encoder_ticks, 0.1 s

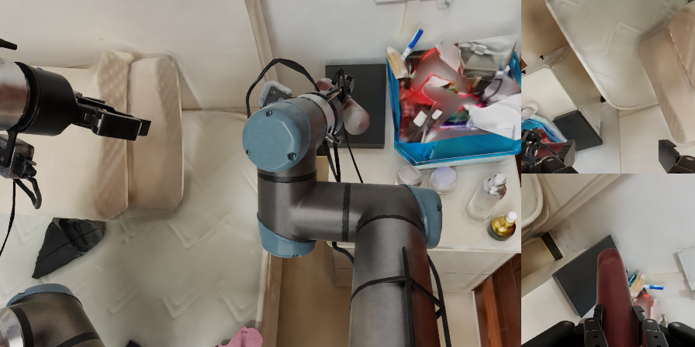R joints 111 -75 105 -163 -100 116, 621 88 740, 69 8 -72, 72 -19 67, 35. L joints 72 -126 110 -103 -82 -16, 376 304 910, 49 -2 -87, 1 100 -2, 87. Camera 218 -119 1356, 32 38 -87, 50 -85 -19
3316,1194,3241,194,910,3373,35,2865,612,3305,879,1113,1864,87

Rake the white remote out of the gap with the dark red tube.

3290,1037,3389,290,938,3175,0,2865,612,3305,879,1113,1864,87
